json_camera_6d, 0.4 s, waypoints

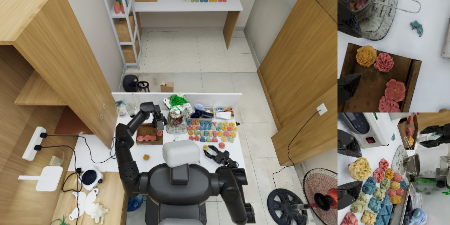R 311 297 1402, -62 -40 67, 74 -58 34, 47. L -74 120 1456, 4 53 85, -97 22 -9, 71. Camera 1395, -2 -53 -85
{"right": {"position": [0.311, 0.297, 1.402], "rotation": [-0.251, -0.713, -0.655, 0.743, -0.575, 0.341], "gripper": 0.047}, "left": {"position": [-0.074, 0.120, 1.456], "rotation": [0.230, 0.820, -0.524, -0.972, 0.216, -0.088], "gripper": 0.071}}

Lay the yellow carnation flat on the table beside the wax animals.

{"right": {"position": [0.313, 0.311, 1.428], "rotation": [-0.248, -0.712, -0.657, 0.745, -0.574, 0.340], "gripper": 0.031}, "left": {"position": [-0.077, 0.117, 1.463], "rotation": [0.243, 0.816, -0.525, -0.970, 0.216, -0.113], "gripper": 0.073}}
